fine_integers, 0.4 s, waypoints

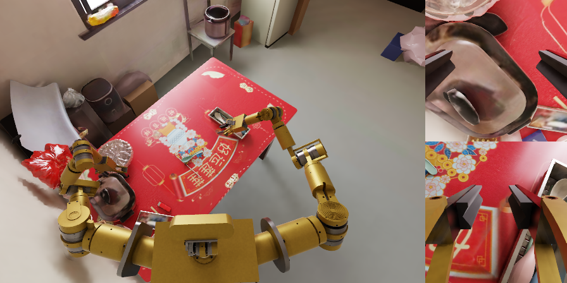R 642 -92 99, 25 57 -78, 96 -27 11, 33. L 354 491 124, 3 0 -100, 0 -100 0, 91. Camera -86 -33 1300, 48 0 -88, -3 -100 -1
64152,-9207,9933,-21229,-16730,-8372,3330,35350,49132,12391,31381,-30,449,9100

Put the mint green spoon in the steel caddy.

56944,128,9799,-16682,-20382,-8681,3474,35334,49156,12385,31391,-35,441,9100
